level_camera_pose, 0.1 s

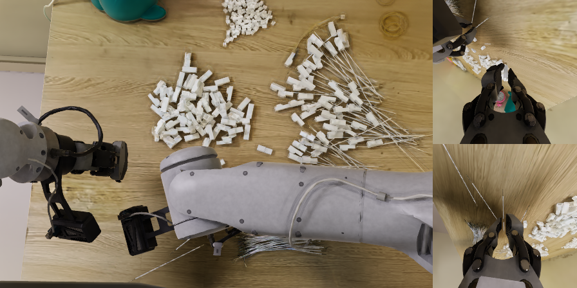R -24 929 63, -1 100 0, -30 0 96, 8. L -156 882 130, 55 83 5, -83 55 10, 7. Camera 965, 0 98 18, 100 0 0
R494732266499600500470500596008 L461721282555583505417555510007

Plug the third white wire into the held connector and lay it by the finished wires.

L459720281564576515423564503000
